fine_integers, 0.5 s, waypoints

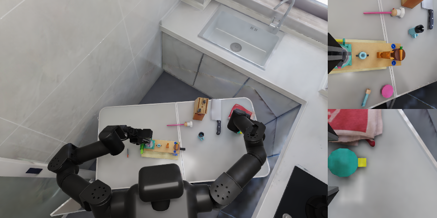R 387 -573 67, -15 -21 -97, -81 59 0, 68. L 306 71 262, -9 -46 -88, -98 19 0, 6. Camera 76 -20 1373, 35 -2 -93, -8 -100 0
38678,-57308,6683,13214,-25851,1790,6826,30584,7106,26222,17400,-21048,4354,610

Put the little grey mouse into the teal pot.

38683,-57283,6693,13219,-25849,1807,6890,30584,7175,24691,17409,-21027,4314,264
